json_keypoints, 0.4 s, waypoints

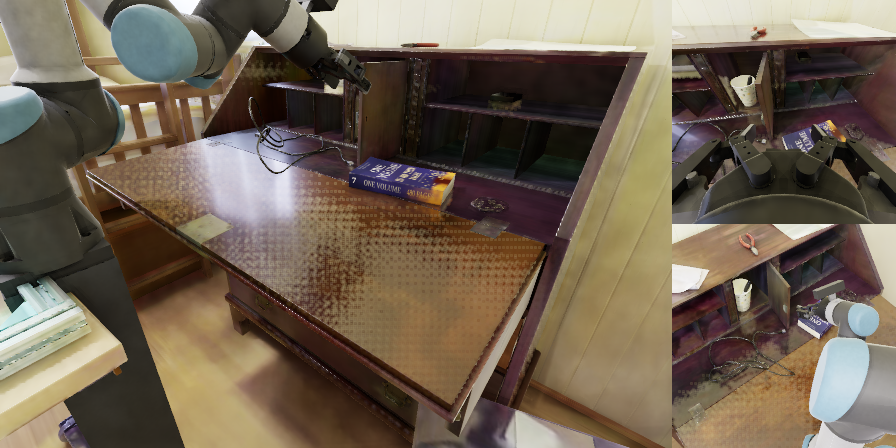R 513 -180 193, 81 -11 -58, -14 -99 0, 85. Camera -31 -644 271, 65 60 -47, 68 -74 0
{"arm": {"points": [415.6, -166.7, 262.4, 519.9, -128.4, 193.2, 505.4, -232.1, 193.2]}}

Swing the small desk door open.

{"arm": {"points": [413.3, -167.0, 265.8, 517.8, -129.2, 196.5, 503.0, -233.0, 196.9]}}
